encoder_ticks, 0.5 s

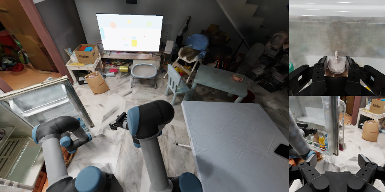R joints -154 -46 124 -226 -61 -17, 437 247 782, 44 76 -47, 87 -50 0, 85. L joints -142 -3 85 -244 -90 -1, 505 812 540, 75 58 -32, 62 -79 2, 38. Camera -115 -9 1678, 69 2 -72, 5 -100 3
295,1527,3461,-519,1359,1849,85,428,2017,3015,-727,1023,2034,38

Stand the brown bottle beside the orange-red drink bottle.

295,1527,3461,-519,1359,1849,85,424,2055,2970,-702,1027,2033,0
